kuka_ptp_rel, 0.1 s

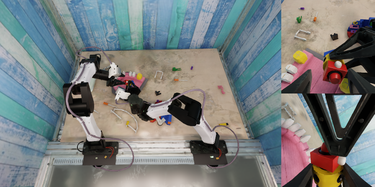R joints 66 128 72 51 51 -58, 346 142 141, 97 25 -6, 17 -45 88, 36. L joints 3 106 84 -65 61 94, 358 175 173, 7 -87 -49, -99 -3 -10, 47. Camera -176 59 924, 50 1 -86, -1 -100 -2

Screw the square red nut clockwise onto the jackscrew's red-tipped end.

R: PTP_REL {A1 0.00, A2 0.16, A3 0.13, A4 0.06, A5 0.01, A6 -0.18}
R: GRIP(0.0)
L: PTP_REL {A1 -0.01, A2 0.22, A3 0.34, A4 -0.46, A5 -0.05, A6 -9.92}
L: GRIP(47.9)
